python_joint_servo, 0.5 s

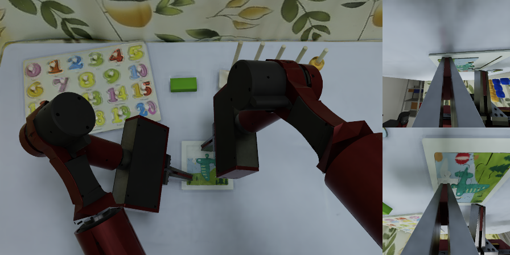R joints 10 128 70 41 -127 -56 -81, 516 46 26, 1 34 -94, -100 3 0, 0. L joints -129 -137 61 -96 10 126 -80, 456 99 21, -8 -71 -70, 99 -13 1, 0. Camera 327 106 655, 35 -4 -94, -4 -100 3
right.servo_j([0.181, 2.241, 1.222, 0.717, -2.222, -0.982, -1.406])
right.gripper.move(0.000)
left.servo_j([-2.246, -2.386, 1.069, -1.681, 0.166, 2.204, -1.403])
left.gripper.move(0.000)

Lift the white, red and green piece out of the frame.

right.servo_j([0.169, 2.239, 1.220, 0.718, -2.223, -0.975, -1.411])
